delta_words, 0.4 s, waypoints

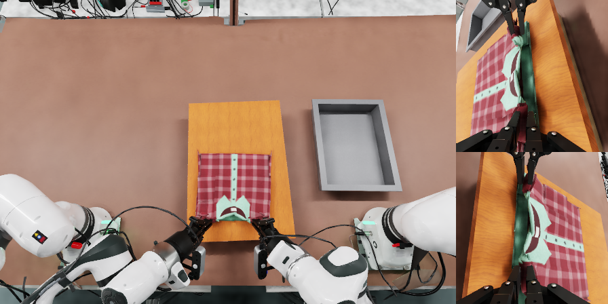R 84 896 89, -43 68 60, -4 -68 74, 11. L -74 899 90, 52 66 54, -12 68 -72, 12. Camera 1038, -1 94 35, 100 1 0

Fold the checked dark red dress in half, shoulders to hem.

R right 1 down 1 tipaway 0 open 25 L left 1 tipaway 0 open 24
